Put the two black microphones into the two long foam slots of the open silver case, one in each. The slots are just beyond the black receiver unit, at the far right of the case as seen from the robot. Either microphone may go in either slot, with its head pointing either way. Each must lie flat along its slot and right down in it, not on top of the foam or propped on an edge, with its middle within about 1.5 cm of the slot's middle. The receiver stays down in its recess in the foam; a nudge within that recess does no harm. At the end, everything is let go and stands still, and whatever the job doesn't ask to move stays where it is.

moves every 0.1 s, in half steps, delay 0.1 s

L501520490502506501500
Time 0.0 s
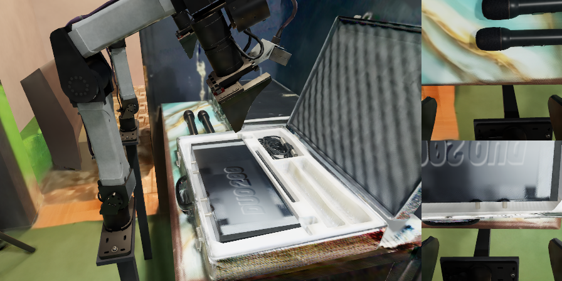C528 R512559385544589509518501402087 L480557542546588510519501402087

L500540479503512503500
L499552473509526505492
L504542472514538502492
L507532475519548499491
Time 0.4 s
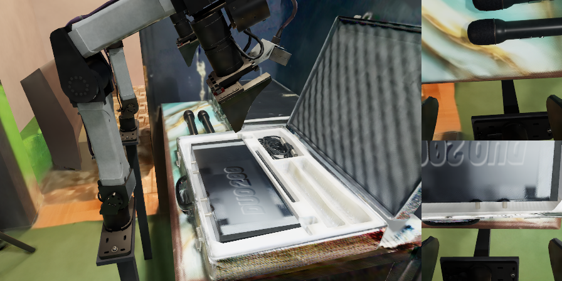C528 R512559385544589509518501402087 L479566538540591506513501401082

L508530479521550500500
L505532481520552502494
L505532483522554502500
L502532484522554502494
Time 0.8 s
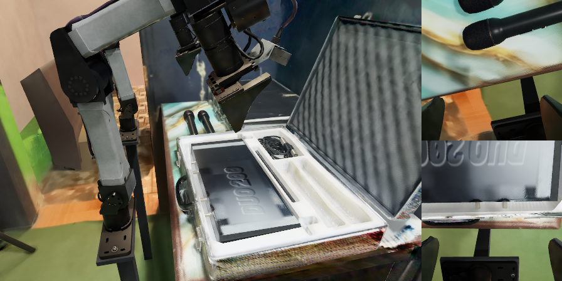C528 R512559385544589509518501402087 L479573534538593502489506401074

L503532482522554502495
L503532482522554504493
L503534482520554504500
L502534484520554504494
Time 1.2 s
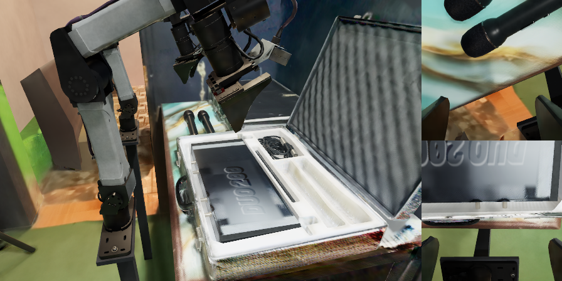C528 R512559385544589509518501402087 L479580530533594499464512408066

L502536484520554504500
L502534484520556504494
L503534482520556504500
L502534484520556504500
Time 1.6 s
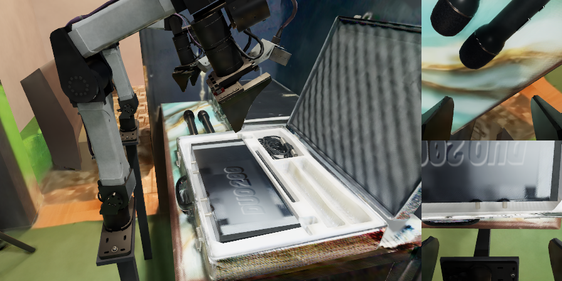C528 R512559385544589509518501402087 L478588526527596498441515421059

L502536484522556504500
L502536484521554506500
L502536484519554505500
L504538485519554505500
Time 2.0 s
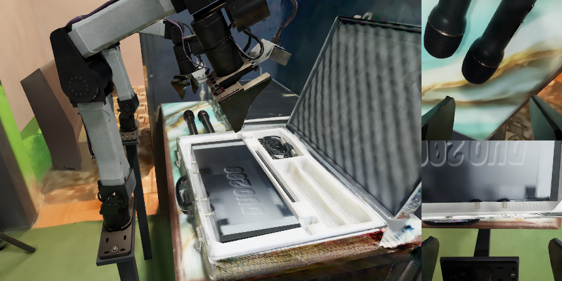C528 R512559385544589509518501402087 L478595523523597498422517440058

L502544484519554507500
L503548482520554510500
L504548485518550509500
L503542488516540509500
